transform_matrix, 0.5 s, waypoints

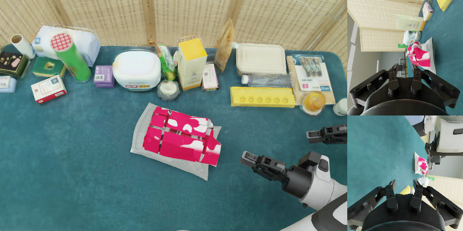R 522 -417 110, -4 85 -53, -2 53 85, 53. L 418 -189 182, 38 91 -15, -4 -14 -99, 42. Camera 272 10 866, 35 2 -94, 9 -100 1
right matrix: -0.999 -0.019 -0.039 0.522 -0.043 0.529 0.847 -0.417 0.004 0.848 -0.530 0.110; gripper: 0.053
left matrix: 0.923 -0.041 0.383 0.418 -0.385 -0.144 0.912 -0.189 0.018 -0.989 -0.149 0.182; gripper: 0.042

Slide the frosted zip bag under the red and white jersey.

right matrix: -0.999 -0.018 -0.038 0.522 -0.042 0.530 0.847 -0.417 0.005 0.848 -0.531 0.110
left matrix: 0.924 -0.042 0.379 0.419 -0.381 -0.145 0.913 -0.189 0.017 -0.989 -0.150 0.187
